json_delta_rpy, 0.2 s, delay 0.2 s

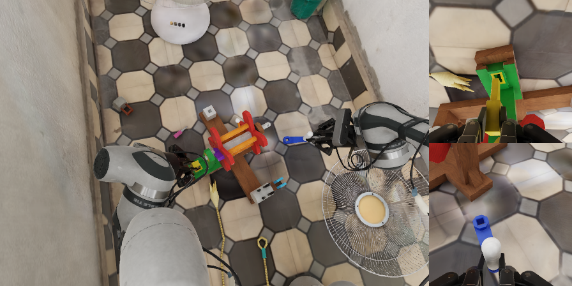R 524 -372 90, 34 51 -79, 88 -47 8, 19. L 494 79 132, 5 -58 -81, 100 7 1, 20. Camera 308 115 1003, 27 -14 -95, -21 -97 8

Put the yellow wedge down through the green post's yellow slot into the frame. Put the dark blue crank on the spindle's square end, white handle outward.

{"right": {"position": {"x": -0.1, "y": 1.0, "z": -4.1}, "rotation": {"roll": 1.2, "pitch": 0.4, "yaw": -0.6}, "grip": 0.00}, "left": {"position": {"x": 0.5, "y": 0.0, "z": -1.7}, "rotation": {"roll": -1.6, "pitch": 0.0, "yaw": 0.3}, "grip": 0.00}}
